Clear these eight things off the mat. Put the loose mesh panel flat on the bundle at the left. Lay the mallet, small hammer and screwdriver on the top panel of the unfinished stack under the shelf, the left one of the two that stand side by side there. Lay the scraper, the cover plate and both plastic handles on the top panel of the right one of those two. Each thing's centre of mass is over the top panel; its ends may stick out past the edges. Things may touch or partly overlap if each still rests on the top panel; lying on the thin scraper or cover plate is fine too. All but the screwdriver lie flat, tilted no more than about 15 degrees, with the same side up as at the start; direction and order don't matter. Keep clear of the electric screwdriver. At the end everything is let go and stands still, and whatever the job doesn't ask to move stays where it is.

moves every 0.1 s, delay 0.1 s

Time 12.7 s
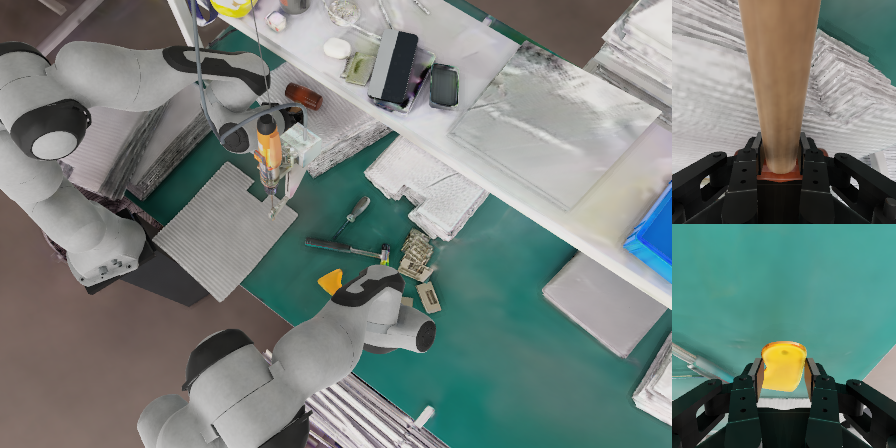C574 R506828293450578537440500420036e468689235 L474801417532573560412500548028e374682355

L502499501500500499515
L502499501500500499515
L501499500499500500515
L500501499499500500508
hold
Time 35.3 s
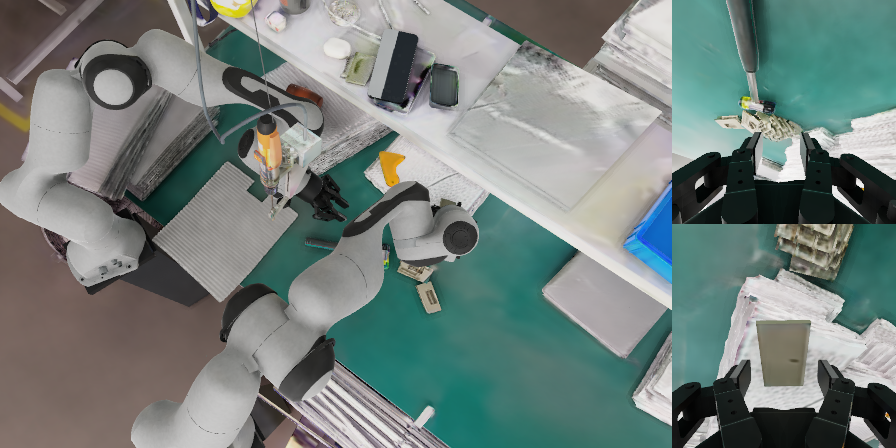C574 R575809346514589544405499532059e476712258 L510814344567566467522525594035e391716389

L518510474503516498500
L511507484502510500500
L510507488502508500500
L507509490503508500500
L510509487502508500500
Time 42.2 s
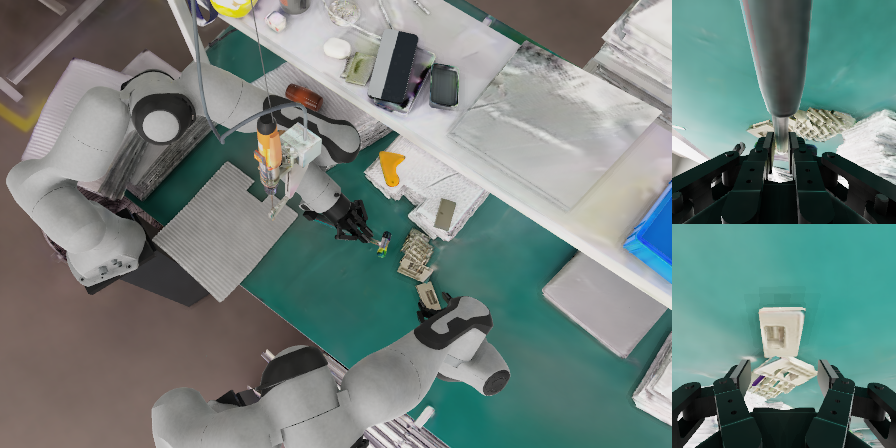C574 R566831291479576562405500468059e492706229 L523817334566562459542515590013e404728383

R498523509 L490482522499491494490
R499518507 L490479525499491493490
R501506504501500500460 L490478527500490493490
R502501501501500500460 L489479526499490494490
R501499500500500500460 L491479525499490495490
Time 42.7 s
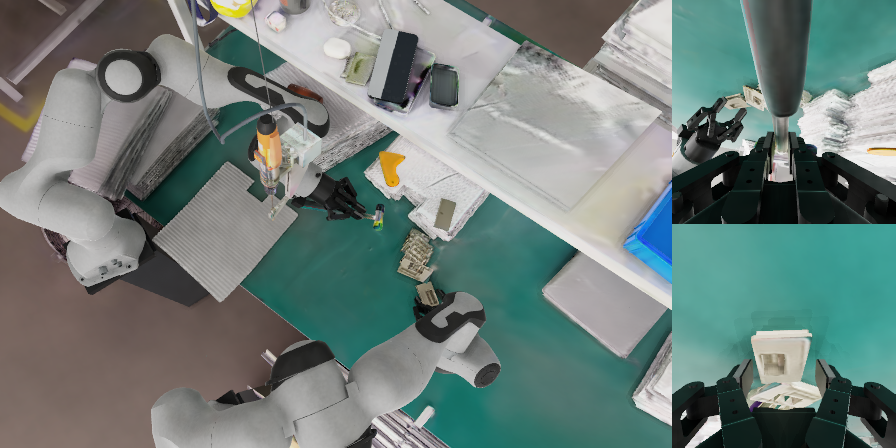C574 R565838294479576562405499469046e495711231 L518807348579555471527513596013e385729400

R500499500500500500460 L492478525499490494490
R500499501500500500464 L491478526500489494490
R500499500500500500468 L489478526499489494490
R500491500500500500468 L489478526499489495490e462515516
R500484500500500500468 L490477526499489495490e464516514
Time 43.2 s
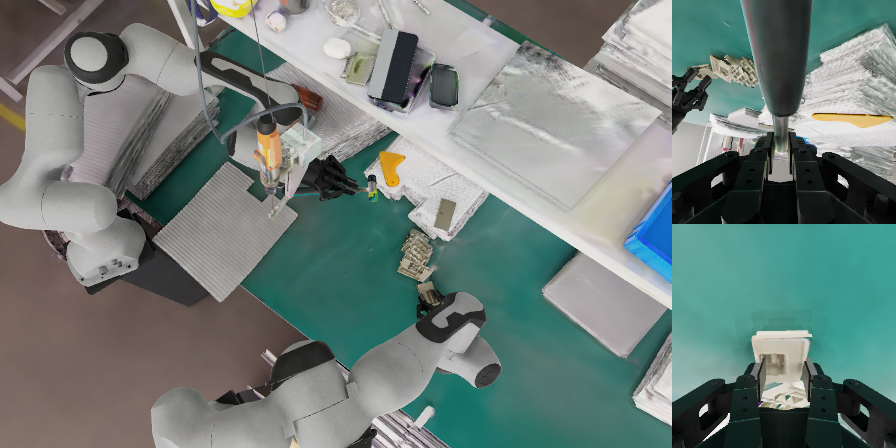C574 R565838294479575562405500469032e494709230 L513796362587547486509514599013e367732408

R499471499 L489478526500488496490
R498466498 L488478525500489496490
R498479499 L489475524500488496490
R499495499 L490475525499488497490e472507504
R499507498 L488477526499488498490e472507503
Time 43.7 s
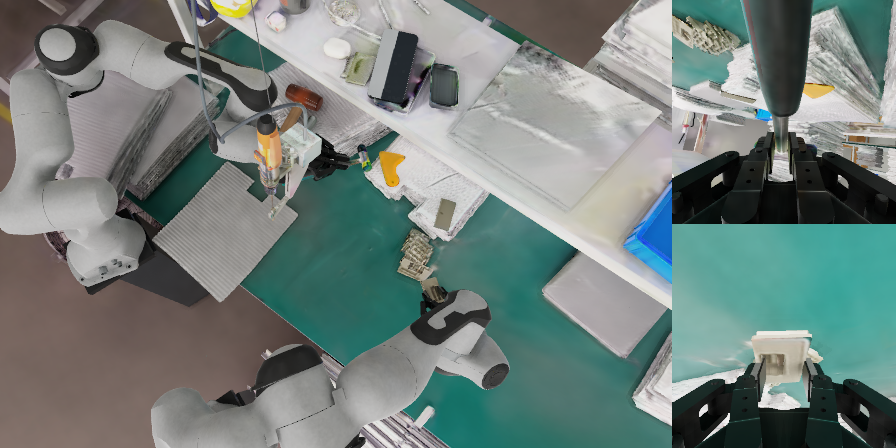C574 R565826295479575563405499469032e490704229 L508785375591542504488515598013e352735412

R500503499 L487477526499488498490
R501498500 L486479527500487498490
L487477525499487498490
L485479525499487499490
L484480527499487500490
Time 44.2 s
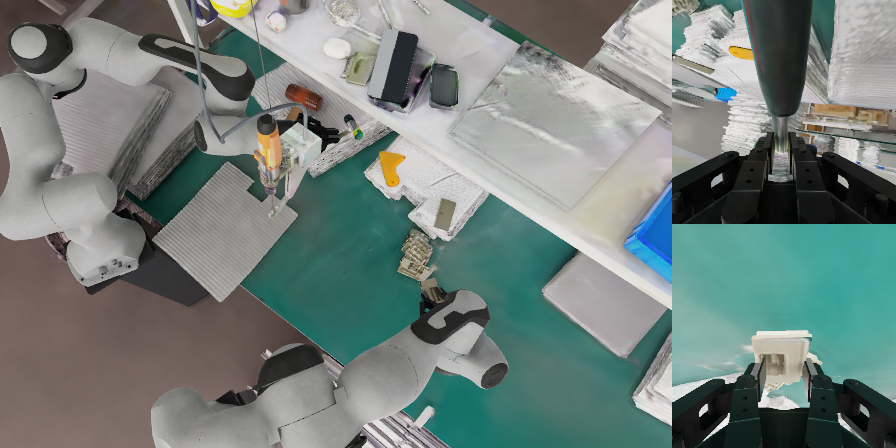C574 R565827294479575562405500469032e490704229 L501775389589540524467518593013e340733411

L482482528498487501490
L483483527498488501490
L482487528498488502490
L480489528498488502490
L479493528498489503490
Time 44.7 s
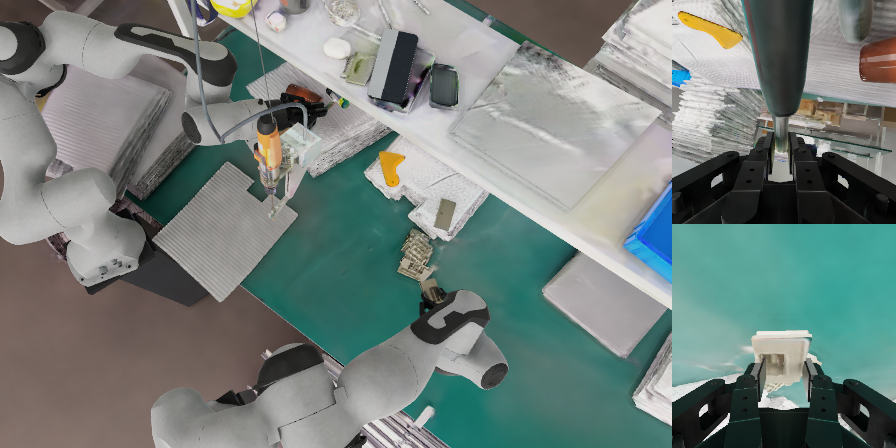C574 R565827294479576562405500469032e490704229 L492769404580544541446521582013e331727408

L479495529498490503490
L478500528498491503490e485486490
L478502527498492504490e486487490
L478506525497493504490
L480507525497494504490
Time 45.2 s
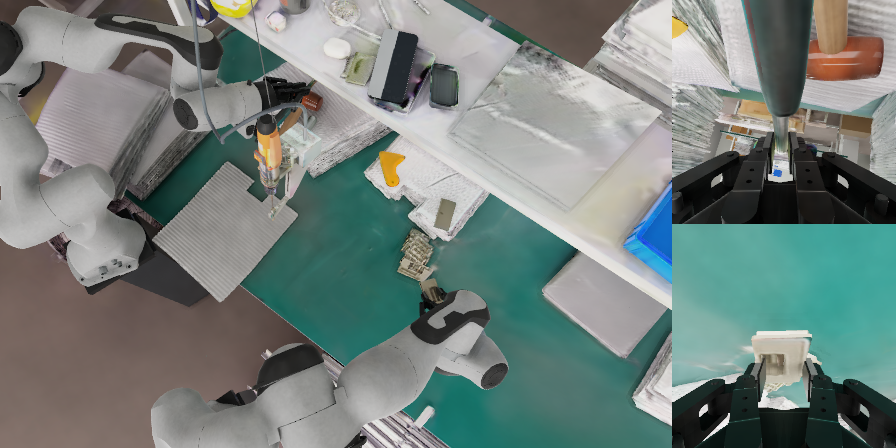C574 R565827294479576562405499469032e490704229 L480771419569552551432521571013e324722404

L480512525497495504490
L480514525497495504490
L481515523498496504490e492496495
L482516522498497504490e493495495
L483518521497497504490
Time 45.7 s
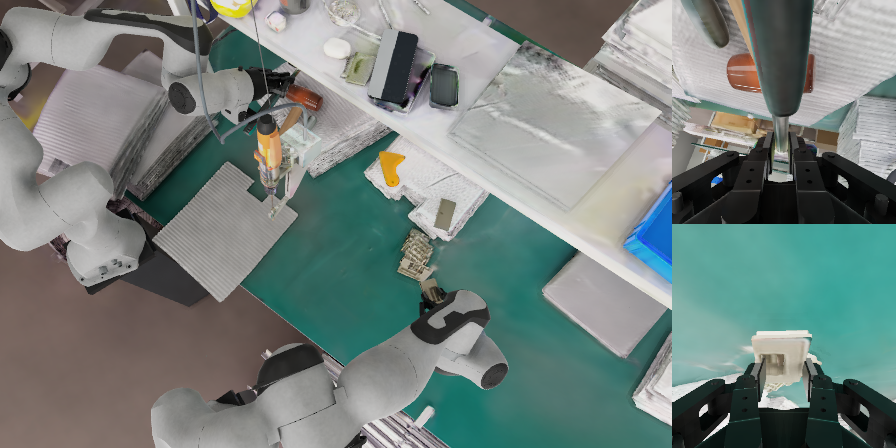C574 R565827294479576562405499469032e490704229 L470780431560560553425519563013e319722402

L484520521497497504490
L485523519498498504490
L487522515498499503490
L493513509
L496510507500500500490
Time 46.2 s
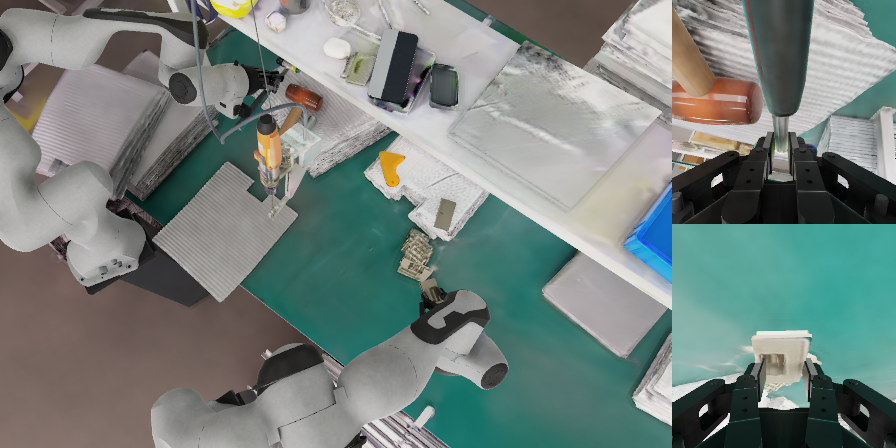C574 R565827294479576562405499469032e490704229 L462792439554567552421517560013e317722401

L497511506500499500490
L497514506e503501502
L498510506500500501490e503500502
L499504505
L500503503
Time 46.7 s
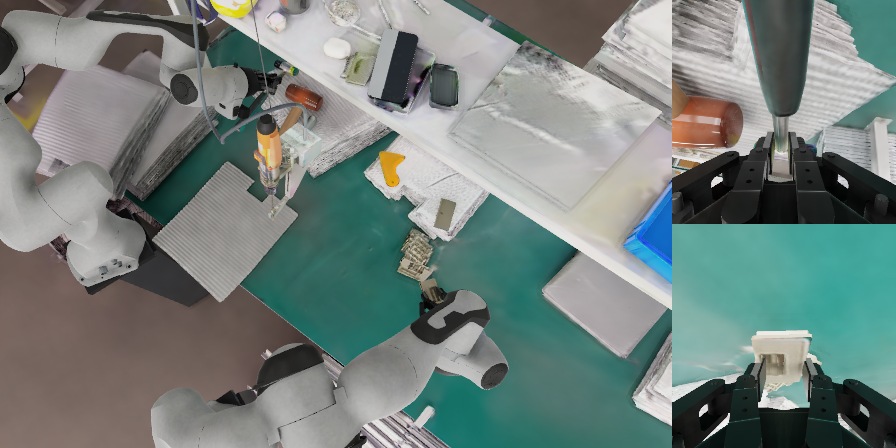C574 R565827294479576562405499469032e490704229 L460797441552568552421516559013e317724402

L500505502
L501506502
L501505502
L501505502
L501502502
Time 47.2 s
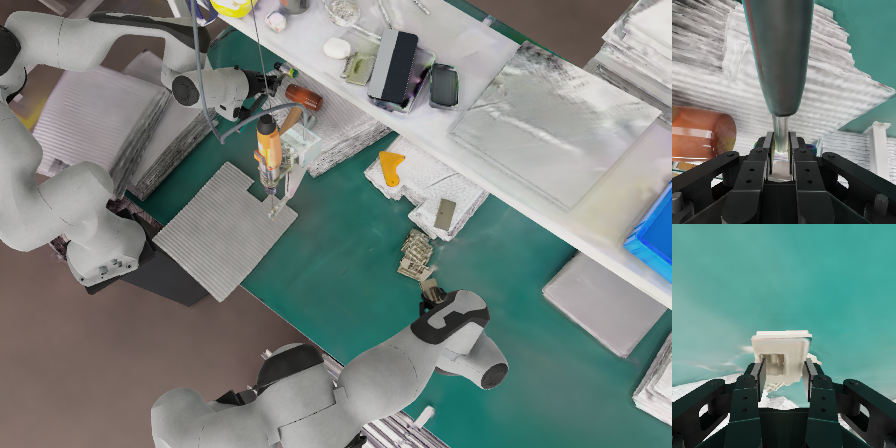C574 R565827294479576562405499469032e490704229 L460801441552568552421516559013e317725403

L501499502
L501498502500500499515
L501498501500500499516
L501498502500500500515
L501498501501500500507
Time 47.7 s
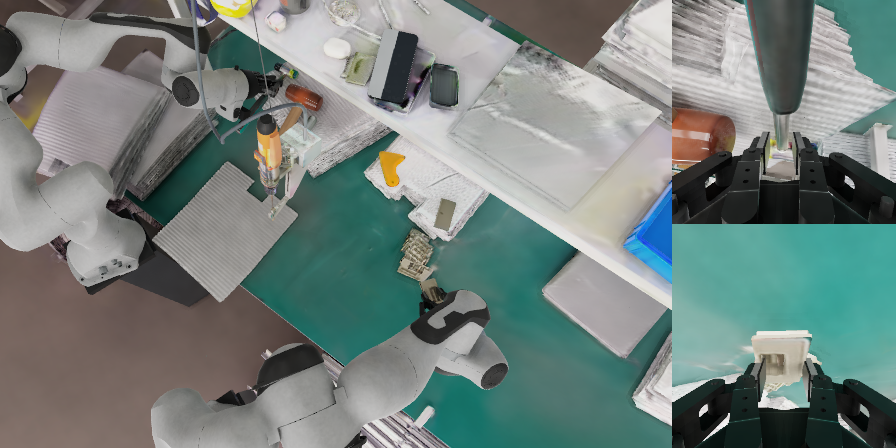C574 R565827294479576562405499469032e490704229 L460801442552568552421516559028e317726403

hold
hold
hold
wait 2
R497482513500502500490
R495464526500505500490
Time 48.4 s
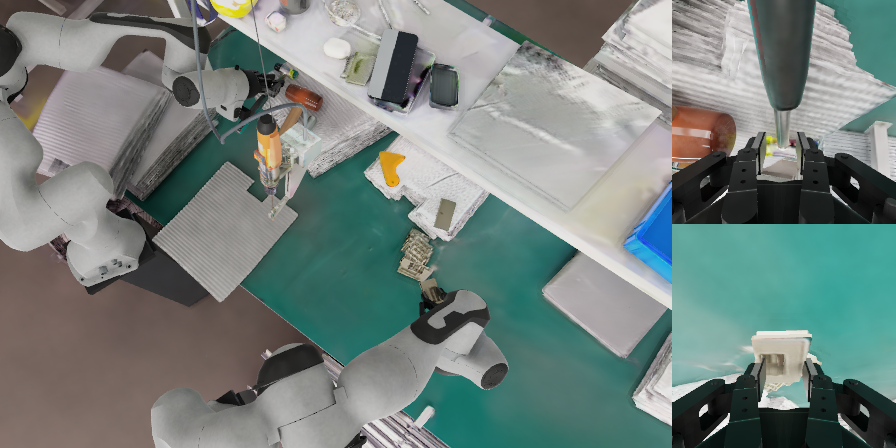C574 R565825295479575562405499470032e488703230 L460801442552567552421516559028e318726403

R493457537501507499490
R492466536500507499490
R494482529500506500490
R496483527500506500490
R497482528501506500490
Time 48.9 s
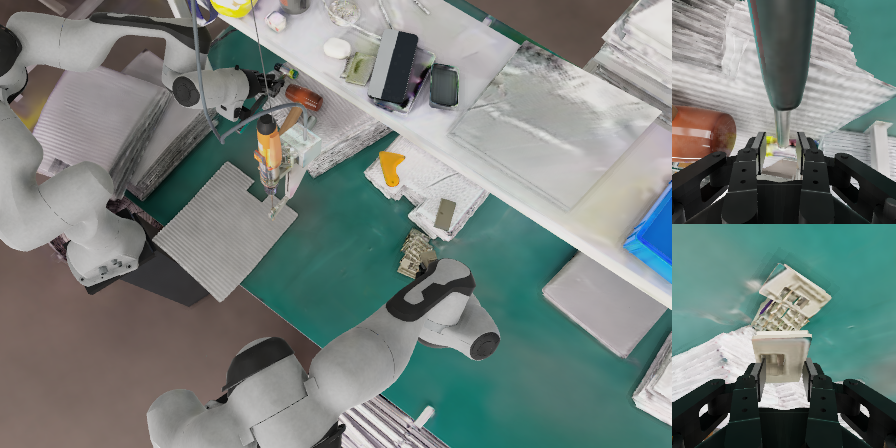C574 R562808313487576564402500481032e480696233 L460801442552567552421516559028e318726403

R496484529501506500490
R497488531500506500490
R498490532500505500490
R499493534500505500490
R501496533500506500490
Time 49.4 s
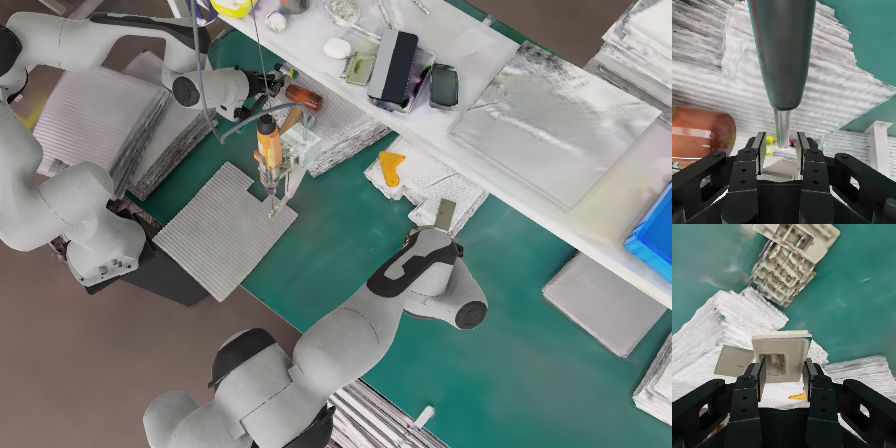C574 R559801329493575566400499490032e477696237 L460801442552567552421516559028e317726403

R501500533500506499490
R501499534500506500490
R501498535500506500490
R502498534500506500490
R502497534499507500490
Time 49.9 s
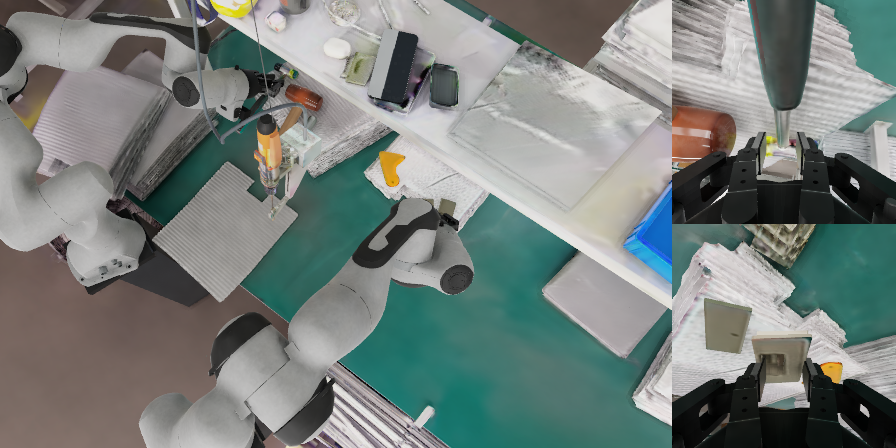C574 R559799347500575566400499501032e476700245 L460801442552567552421516559028e317726403

R502497534499507500490
R502497534500507499490
R502499533500506499490
R502503532500506500490
R502505531500506500490
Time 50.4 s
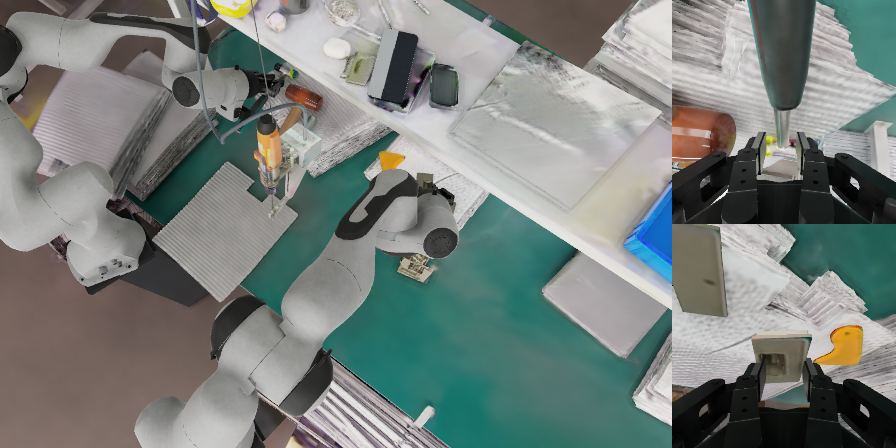C574 R559798364508576565401499513032e475706253 L460801442552567552421516559028e317726403

R503505520500504499490
R503510512499503499490
R503512509500503500490
R502514510
R501511510500502500490
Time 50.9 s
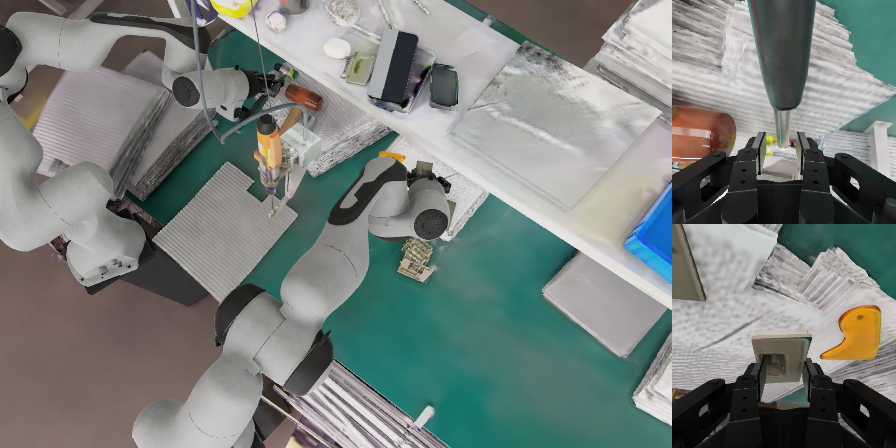C574 R559803372512576564402500518032e475712259 L460801442552567552421516559028e317726403

R501505507
R502505503
R501508501
R502509501
R502508502
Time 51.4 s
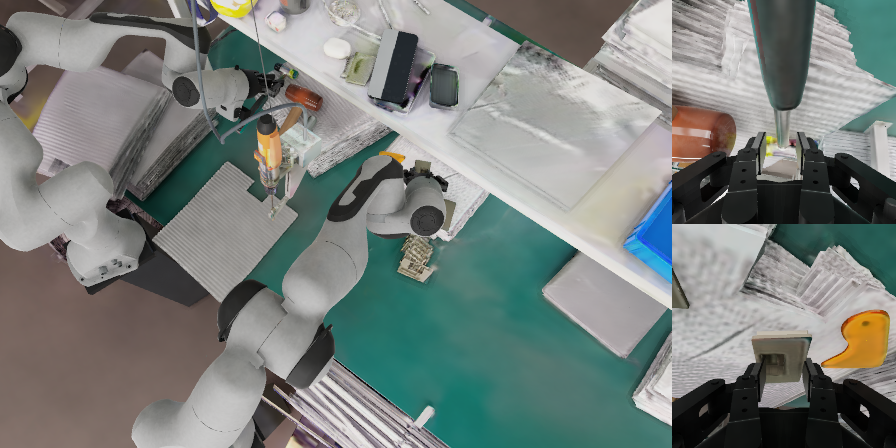C574 R559806373513576564402500520032e475715261 L460801442552567552421516559028e317726403

R501507503
R501504502
R501501501
R501500501501500500527
R501500500501500500527
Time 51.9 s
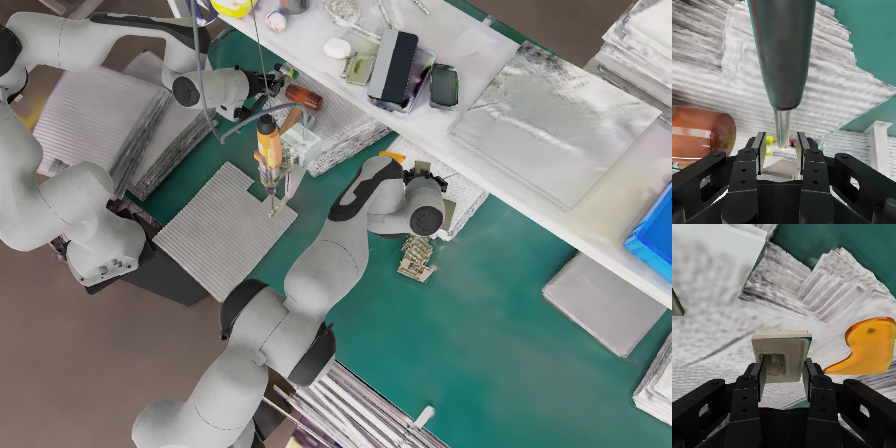C574 R559808374513576564402500520032e476716262 L460801442552567552421516559028e317726403

R501500500501500500527
R501500500500501500519
R500500501500500500510
hold
hold
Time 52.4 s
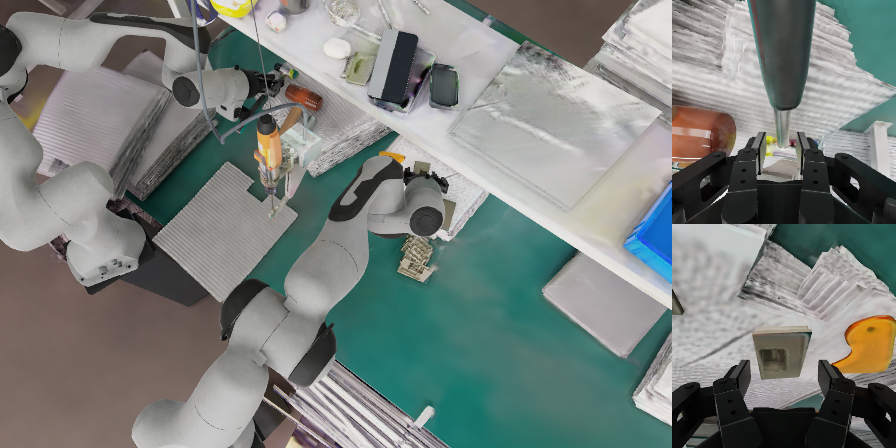C574 R559807374513576564402500520059e476716261 L460801442552567552421516559028e317726403

hold
hold
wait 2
R500488491500498500500 L494489493500498500500
R500476483500496500500 L488477485500496500500
R502476472501489501500 L483474477500493501522
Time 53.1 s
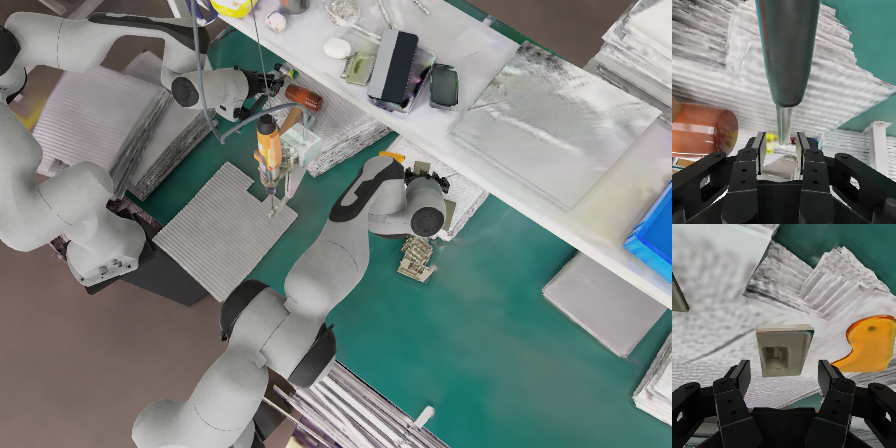C574 R560803371512576564401501517059e477714259 L459796439551567553419517557028e316723401

R503487468501484501500 L482480474500491501522
R507503466501482501500 L484487472500490501518
R506506468501481501500 L484488472500490501509e497475482
R504505471501481501500 L483490472500489501500e499474481
R507506470501482500500 L483491471500489500500
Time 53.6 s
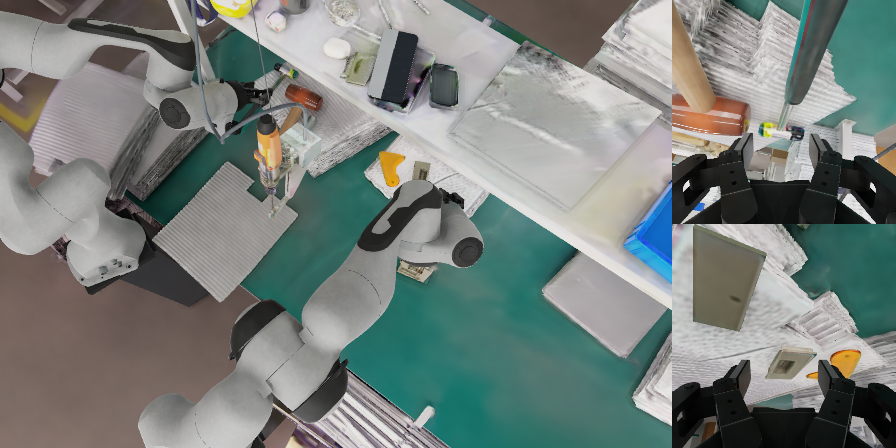C574 R562802354489575565401499484059e483709248 L450788425540567562410516541050e312713393

R507505470501483500500 L484493469500489500500
R505503470501483501500 L484495469500489500500
R505498470500484500500 L484496470501488500500
R505497469500485500500 L485496469501488499500
R504497468500485500500 L486498468501488499500
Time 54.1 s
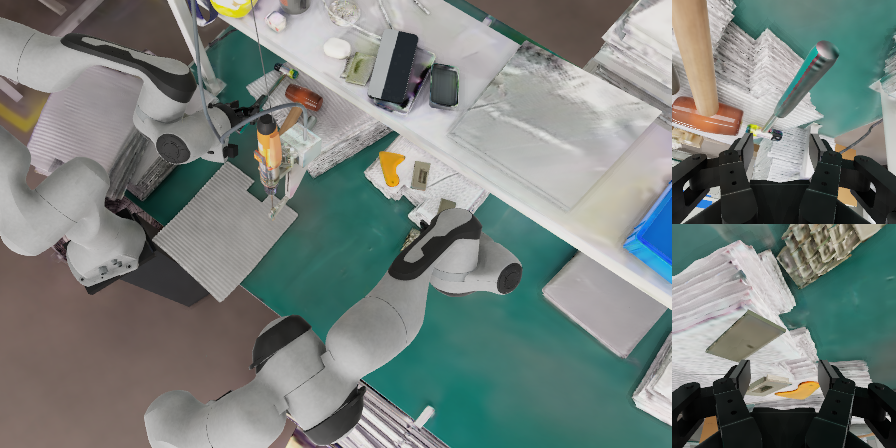C574 R566803337470575559410500455059e490712241 L442785409528566570404517522050e314705387

R504497468500485500500 L486499468501489499500e515482491
R506500468500484499500 L487501468501489499500e520480491
R505503469500483499500 L487501468502489498500
R505509471500482500500 L488502468502488497500
R506513472500481500500 L488504467502489497500
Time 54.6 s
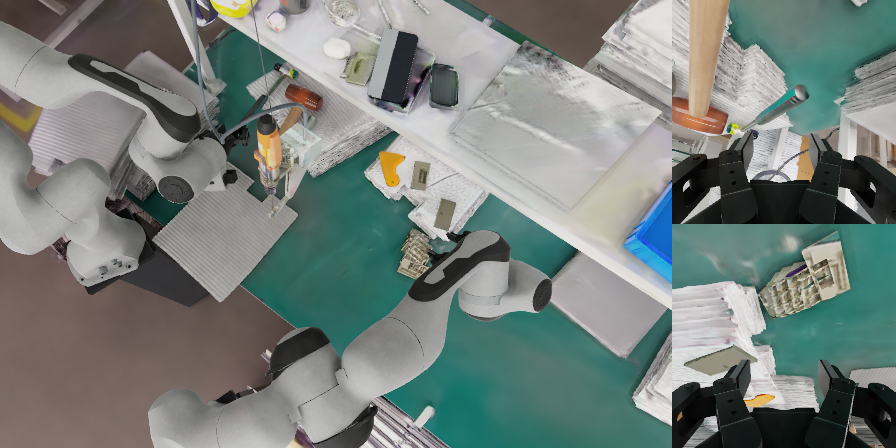C574 R568805319455576547428500430059e497719237 L434785393515563576402521502050e323697383

R507517476501481500500 L490505467503490497500
R507520479501481500500 L490506467503490496500
R505523482500482500500 L491508467504491495500
R504526484500483500500 L491510468504491495500
R501525491501488500500 L491512469504492494500
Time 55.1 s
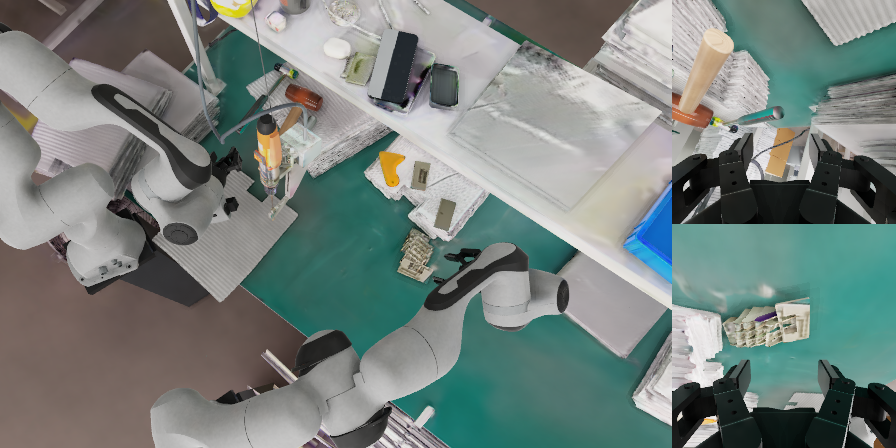C574 R570817307442576529456500410059e504737237 L429789377507557582406530487050e339688377

R499525496501492500500 L492513469505493493500
R499512499501496500500 L492514470505494492500
L491516470505495492500
R501495501 L491518471504496491500
R500497501 L491518472505496490500
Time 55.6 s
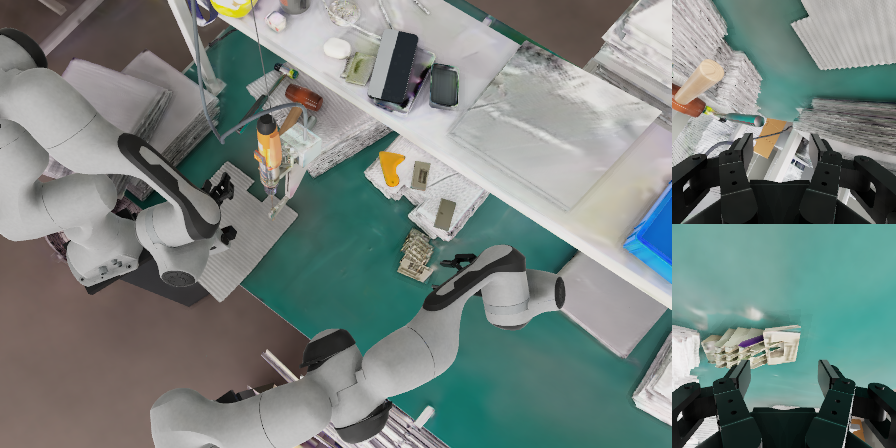C574 R570823305440576525462500408059e506749238 L424796361507548587413546482050e356680358

L490519472505497490500
L490519472505498490500e520493436
L488519474504499489500e511497436
L487519475503499488500
L485520476503500488500
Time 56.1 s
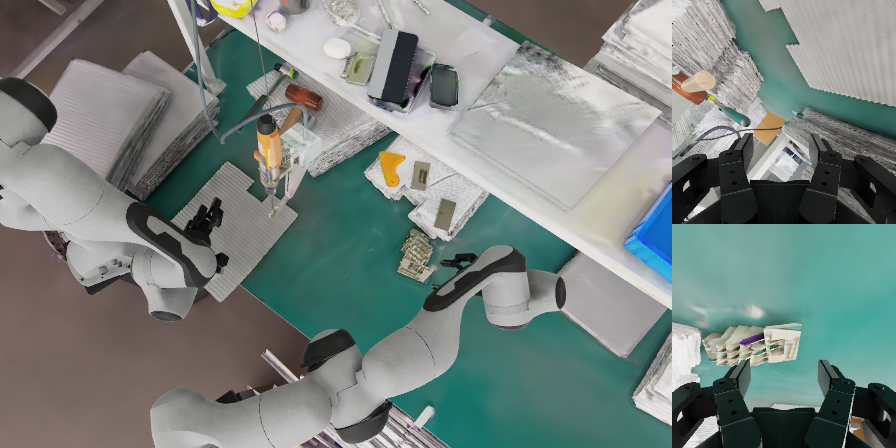C574 R570823305439575525462501408059e506749238 L418806348514539591425564484050e363677327

L485519475503501488500
L483518474503501488500
L482518476503501488500
L482518476502502488500
L481519476502502488500
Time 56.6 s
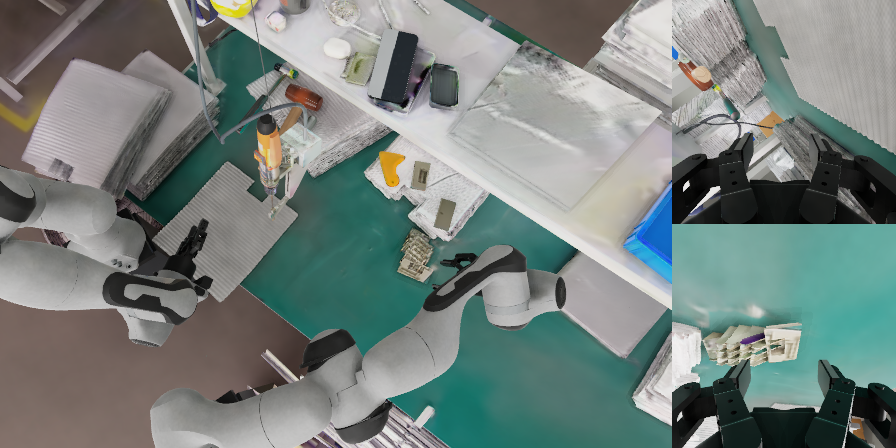C574 R570823306439575526462501408059e506749238 L409815336525529592441580490050e355684296

L480518476501502488500
L481518477502502488500
L480518477501502488500
L479518478502502487500
L479517478501503487500e462531472
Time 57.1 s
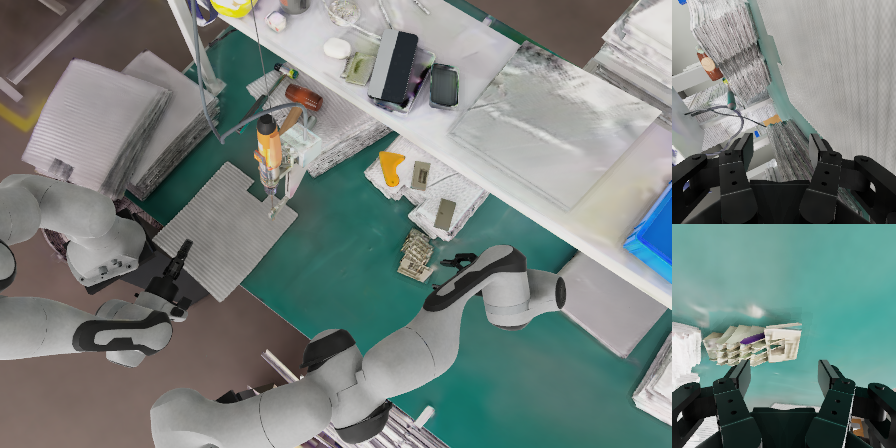C574 R570823306439575526462501408059e506749238 L398823325534520592460592495050e342696278

L478517478502503487500e456534475
L477518478501503487500
L478518480501502487500
L488511488500500492500e474523492
L491509491500500494500e470522496
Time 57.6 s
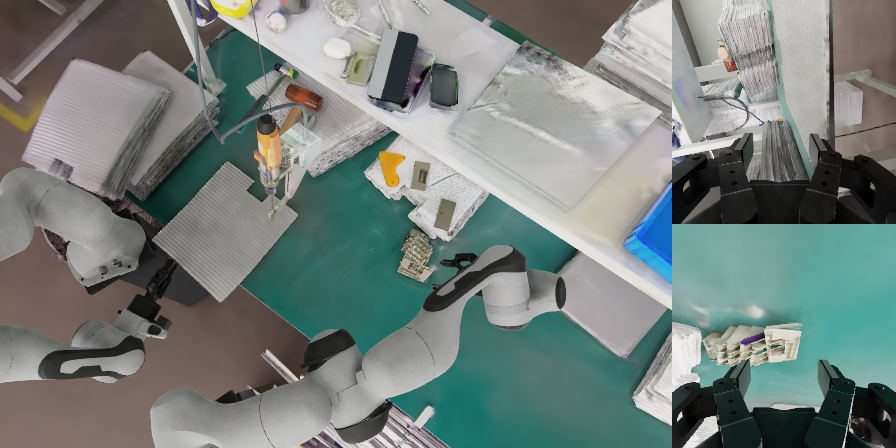C574 R570823306439575526462501408059e506749238 L387831315542509590481598499050e325711268

L490509491500502493500
L488512489501503493500
L490510491501501494500
L495506495499499497500e481514501
L496505497499500497500e477515504
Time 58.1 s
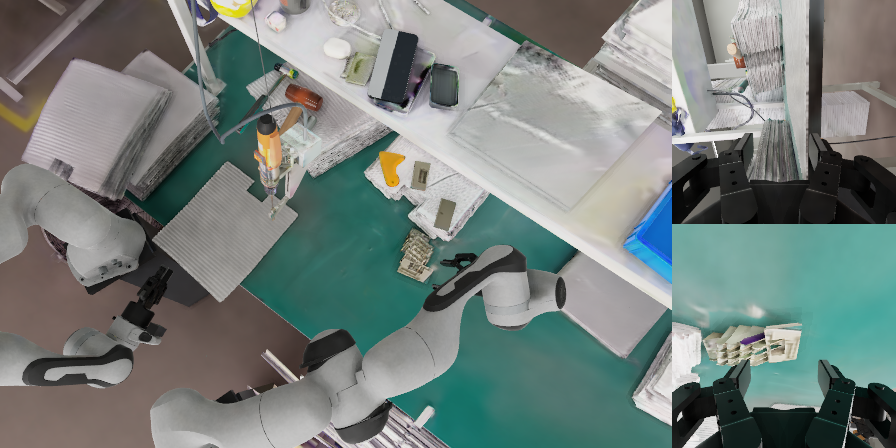C574 R570823306439575526462501408059e506749238 L383835312544504590490600500050e314720267

L496506499500502496500
L495509499500502496500
L497509499500500495500
L497507498499500496500e483517503
L496508499500501496500e477519506
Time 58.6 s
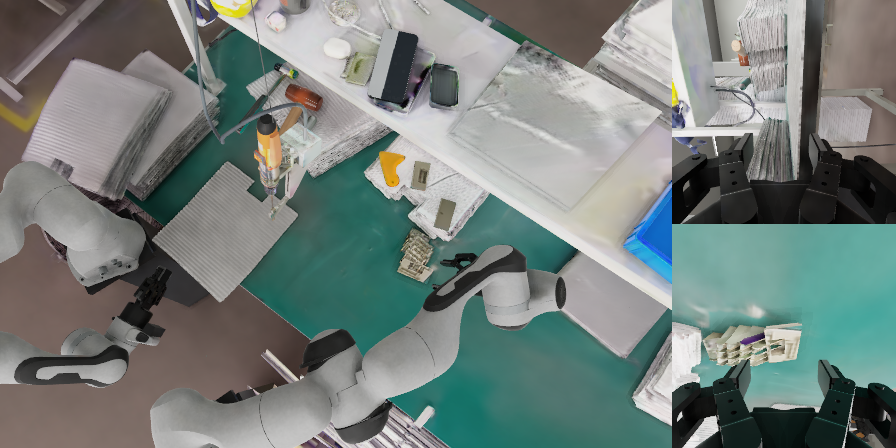C574 R570823306439575526462501408059e506749238 L381837312546501589498600500050e307725268

L497505499
L499503498
L501501498
L502501498
L501501498
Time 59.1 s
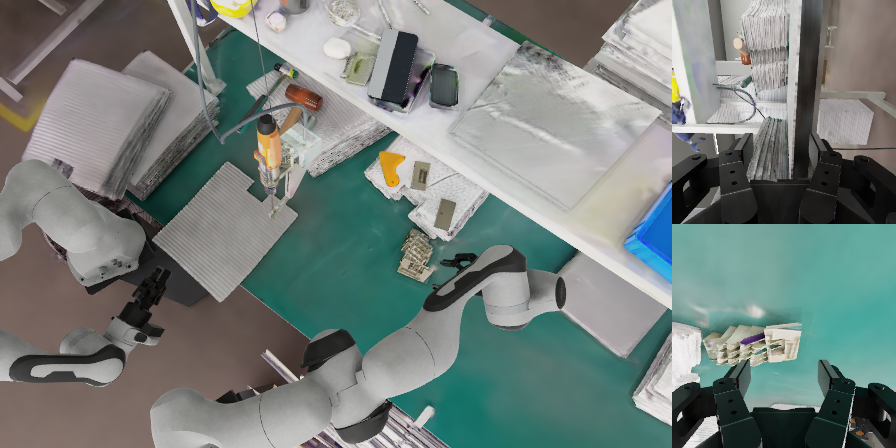C574 R570823306439575526462501408059e506749238 L380838312547499588500600501050e303729269

L500501498
hold
hold
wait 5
R495512501 L507502512
R491524502500501500500 L514504525500499500500
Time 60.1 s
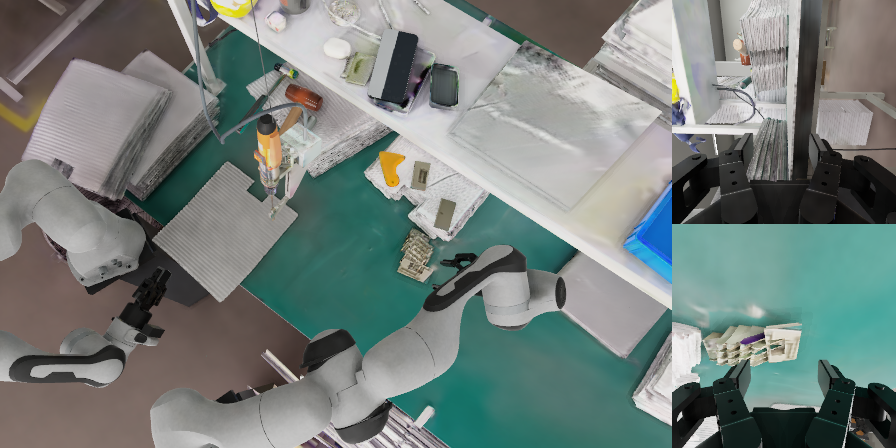C574 R570824306439575525462501407059e505748238 L381839313548499588500600500050e302730269

R488532503500502499500 L519505534
R489528502 L517505532e491517501
R492519501 L511504523e487515504
R494516502 L509502519
R498509501500501500460 L504501509499500500460
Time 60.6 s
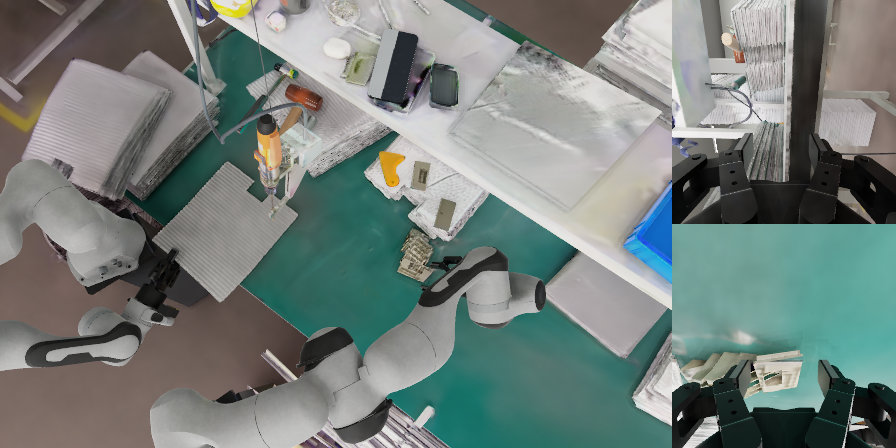C574 R565837307440575527460501408059e505744239 L389841327547499588501600501050e301736268

R499505500499501500460 L501501503499499501460
R499503499499500500460 L500500499500499501460e496501502
R500501500500500500460 L499499499500500500464e492503505
R499502500500500500463 L499498500500501499473
R497504499499500500472 L499499500500501500483
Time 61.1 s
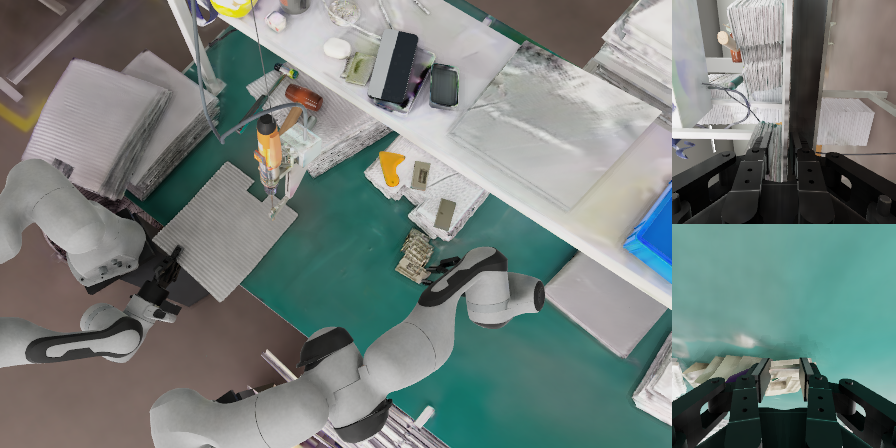C574 R565837307441576527460501409022e505744239 L389841328547500588500600500008e299737269

R497497499499500500478 L499499501500499500492
R496489499499499500478 L500500501500499500493
R497476499499499500481 L500486500500500500493
R500466499499500500491 L500472499e487479518
R500477498 L500468499e486475521
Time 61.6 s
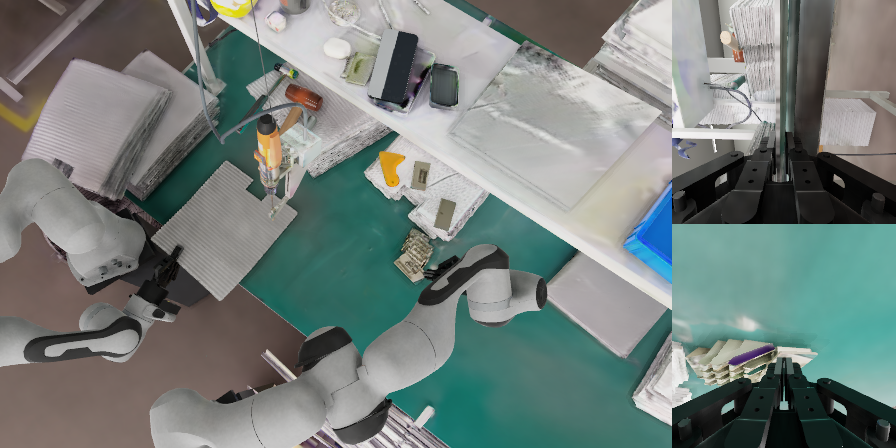C574 R565828308440576527460501408002e504741239 L389836328546500589500600500007e298735271

R499495497 L500476500
R498507498 L500486501
R500503500 L500488501
R501497500 L501489499
L500490499
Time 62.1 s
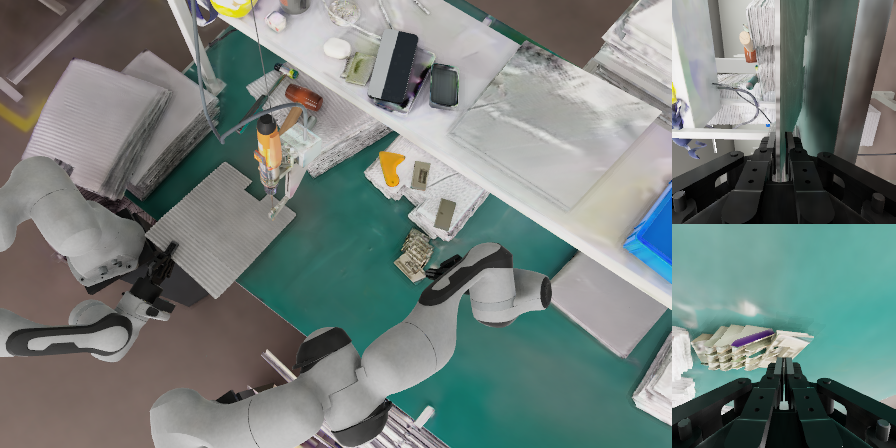C574 R565827307440576527460500408002e504738238 L389827328546500589500600500007e295726277

L500491500
L500491501
L501491500
L501493500
L500496500
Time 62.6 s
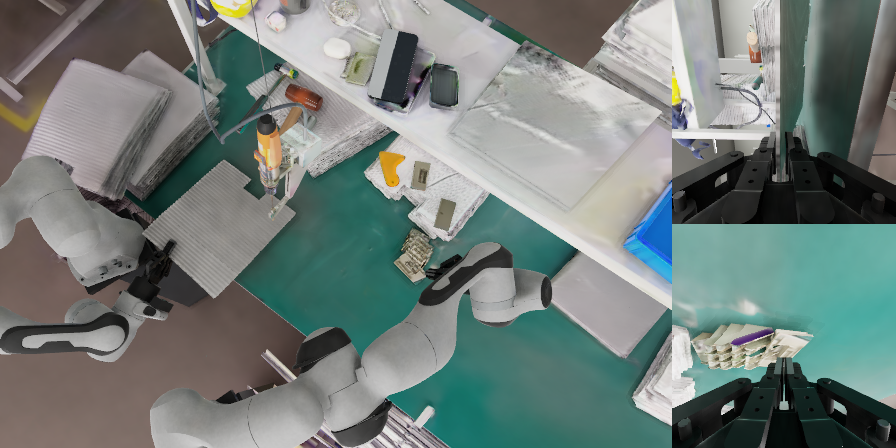C574 R565827307440576526460500408002e504737238 L389824328546500589500600500007e295723279

hold
hold
hold
hold
hold
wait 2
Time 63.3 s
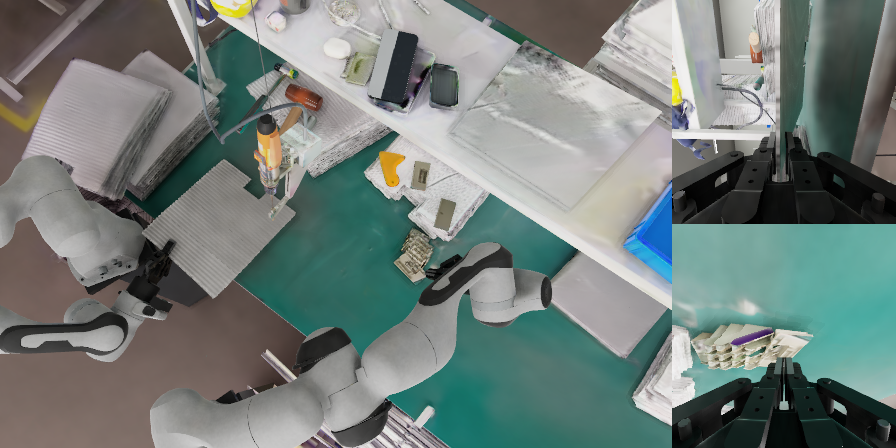C574 R565827307440576526460500408002e504737238 L389823328546500589500600500007e295722280

hold
R502504504500505500499 L501487492503499498493
R505507509500510500499 L502474484505499495493
R505508511501512500499 L502468478506499494493
R504511509501511501499 L502471478505498496493
R504513508501510501499 L503473478504497497493
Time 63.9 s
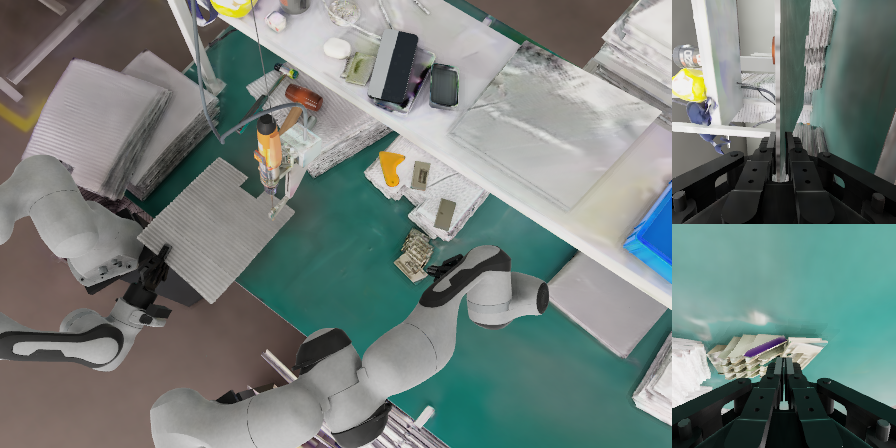C574 R567830311445576535446500416002e504737238 L390812321544490589507599508007e294720281

R505517508500510500499 L504473475503496497493
R503510506500506500499 L502484485502498498493e498500502
R501507504 L503484487501498499493e498501502
R501507502501501500499 L504478485501496498493
R501512501 L505470477500494498493
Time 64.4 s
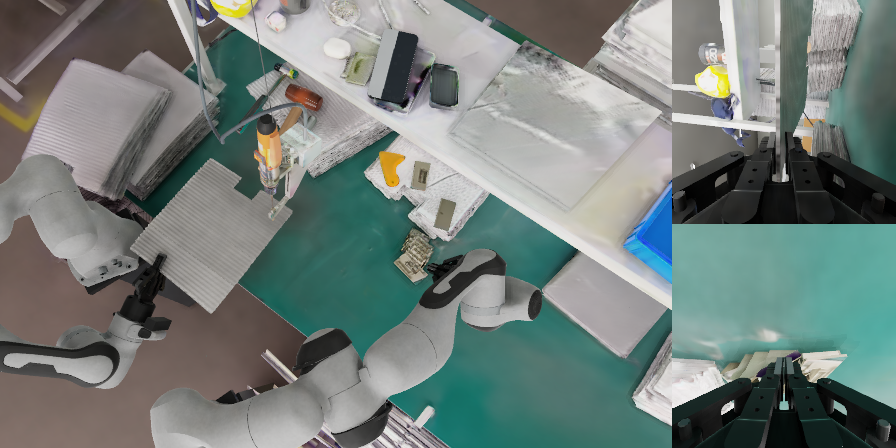C574 R568836313448576540439500421002e504737238 L391800312538486591510599511007e295718282

R500509500 L505483484500496499493
R499508501 L506482491500494499493
R498508500 L507475493499490499493
R498508500 L509471488498489499493
R494508496499504500499 L510476500497487499493e514497490
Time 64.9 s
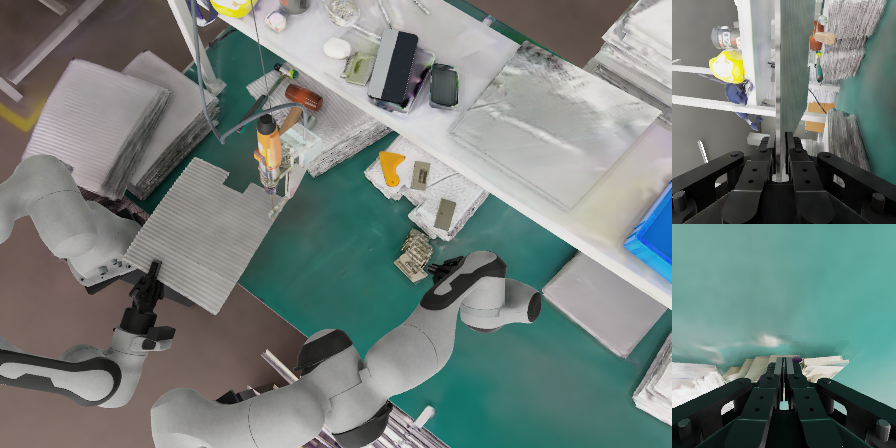C574 R568836313448575541438501421002e504736237 L394787305523488596510599510007e300716279

R490507492499506500499 L509481515499484499493e514503487
R486507488499506500499 L509485525498482499493
R485507488500506500499 L509490527498482498493
R489501490501506500499 L505494530498483499493
R490498489501506499499 L503496532499484499493
